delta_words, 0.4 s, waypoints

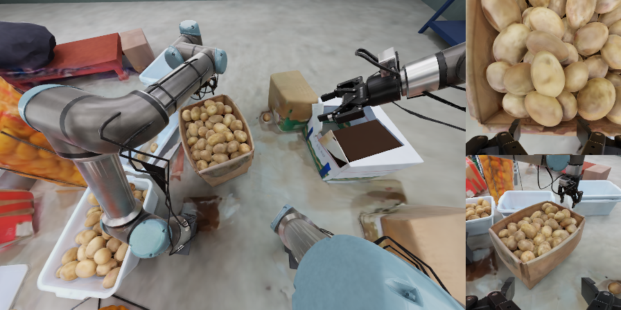R 274 342 336, -66 71 26, 36 0 93, 87. L -173 549 665, 0 100 0, -91 0 -42, 76. Camera 941, -3 89 45, 100 4 0

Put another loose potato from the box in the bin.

R right 0 tipaway 0 close 1 L right 9 down 25 near 7 cw 10 open 12
